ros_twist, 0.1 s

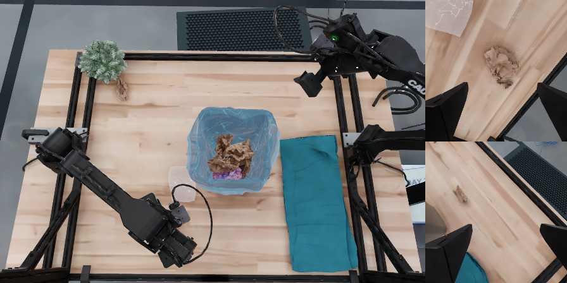R 176 -246 249, 36 45 -82, 78 -62 0, 80. L -245 141 117, 0 1 -100, -87 -49 -1, 79. Camera -298 11 1019, 32 0 -95, 1 -100 1

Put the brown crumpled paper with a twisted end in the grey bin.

right_twist: {linear: {x: 0.000, y: 0.000, z: 0.000}, angular: {x: 0.00, y: 0.00, z: 0.00}}
right_gripper: {position: 0.079}
left_twist: {linear: {x: -0.017, y: -0.017, z: -0.151}, angular: {x: 0.00, y: 0.00, z: 0.00}}
left_gripper: {position: 0.080}
